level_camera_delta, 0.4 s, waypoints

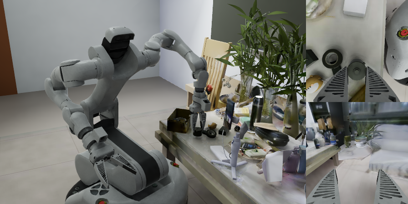R -121 672 997, 62 38 -69, -75 0 -67, 119. L 270 790 1692, 0 100 0, -91 0 -42, 53. Base. Camera 846, 0 34 94, 100 0 0

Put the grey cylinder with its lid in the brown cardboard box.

R500500500 L501471500501500501495 B500500500
